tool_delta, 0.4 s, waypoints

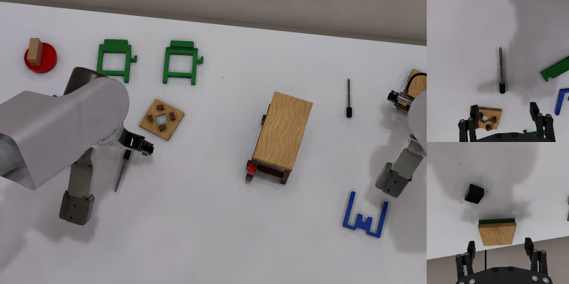R 364 939 402, 22 87 45, -90 0 44, 72. L -156 940 332, 5 98 17, -97 0 26, 72. Camera 993, 0 94 34, 100 0 0

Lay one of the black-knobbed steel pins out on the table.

R500498541500500500500 L504500539500500500450
